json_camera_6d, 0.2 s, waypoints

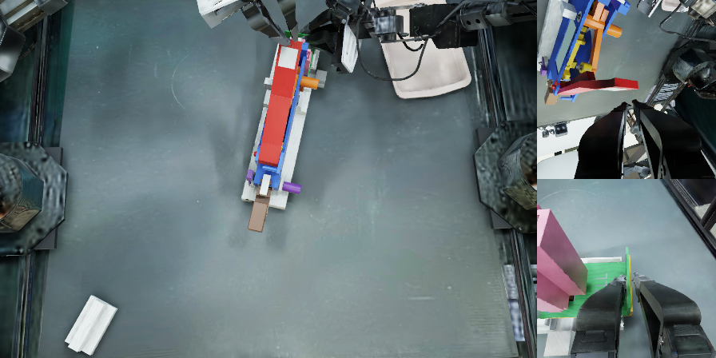R 64 -261 907, -85 -6 52, 22 -94 25, 4. L 29 -191 659, 45 43 78, 86 -43 -26, 0. Camera 874, -1 -24 -97
{"right": {"position": [0.064, -0.261, 0.907], "rotation": [-0.481, -0.326, -0.814, 0.217, -0.944, 0.250], "gripper": 0.004}, "left": {"position": [0.029, -0.191, 0.659], "rotation": [-0.220, -0.792, 0.570, 0.864, -0.429, -0.263], "gripper": 0.000}}

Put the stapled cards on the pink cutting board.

{"right": {"position": [0.063, -0.261, 0.905], "rotation": [-0.481, -0.322, -0.815, 0.215, -0.945, 0.247], "gripper": 0.000}, "left": {"position": [0.029, -0.191, 0.659], "rotation": [-0.220, -0.792, 0.570, 0.864, -0.429, -0.263], "gripper": 0.000}}
